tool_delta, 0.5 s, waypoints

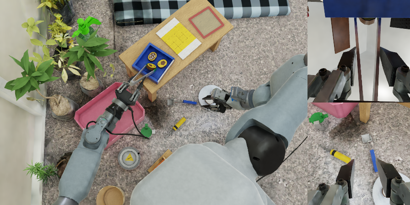R 211 1246 322, -62 77 15, 25 1 97, 32. L -51 1129 397, 57 0 82, -82 1 57, 31. Camera 1436, 0 97 25, 100 0 0

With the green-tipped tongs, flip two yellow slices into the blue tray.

R500500500500500500501 L501498500500500500499
